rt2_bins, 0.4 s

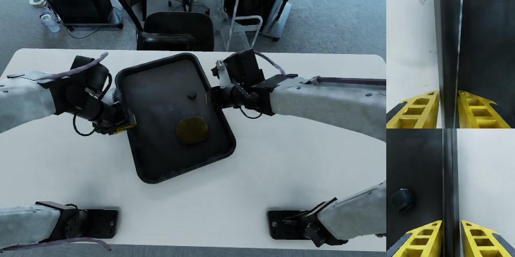R 381 -69 64, 46 40 -79, 34 -91 -25, 19. L 278 207 61, 12 -26 -96, 32 -90 29, 18. Camera 60 0 548, 39 0 -92, 0 -100 0

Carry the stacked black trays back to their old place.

0 134 83 128 128 128 127 255 135 83 128 129 128 128 255
